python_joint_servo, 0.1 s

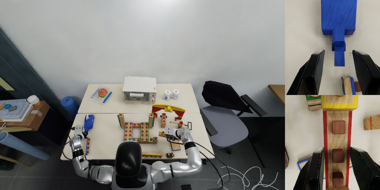R joints -56 -106 56 -4 44 5 61, 252 -256 113, 23 36 -90, 96 -22 16, 31. L joints -24 64 22 17 -23 60 -34, 314 389 58, 70 2 -71, 2 -100 0, 37. Camera -111 -44 1030, 63 -2 -78, -2 -100 1
right.servo_j([-0.976, -1.852, 0.969, -0.076, 0.768, 0.085, 1.069])
right.gripper.move(0.031)
left.servo_j([-0.420, 1.115, 0.383, 0.289, -0.410, 1.055, -0.593])
left.gripper.move(0.037)

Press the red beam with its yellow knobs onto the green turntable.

right.servo_j([-1.017, -1.766, 0.931, 0.002, 0.629, -0.233, 1.188])
right.gripper.move(0.017)
